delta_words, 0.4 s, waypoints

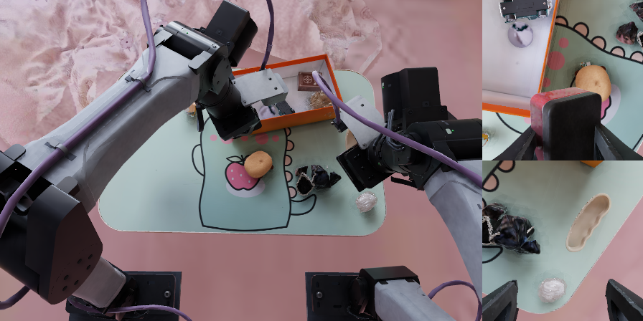R 219 576 190, 1 96 27, 83 -16 54, 64. L 1 574 256, 31 95 4, 42 -10 -90, 36. Camera 714, 0 95 30, 100 0 0

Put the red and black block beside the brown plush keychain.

R left 22 up 4 away 62 tipaway 4 cw 11 tipleft 1 open 1 L left 45 down 10 near 38 tipaway 2 cw 6 tipleft 5 close 5
